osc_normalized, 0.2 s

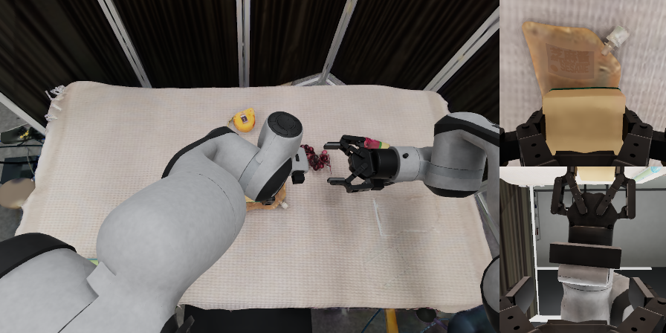R 529 -190 218, -8 100 1, -100 -8 0, 85. L 497 -35 71, -8 8 -99, -98 -19 6, 60. Camera 232 -10 867, 39 2 -92, 8 -100 1

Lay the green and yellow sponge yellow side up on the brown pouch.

[-0.001, -0.001, -0.002, 0.000, 0.000, 0.000, -1.00, 0.000, 0.000, -0.019, -0.001, -0.004, 0.001, -0.42]
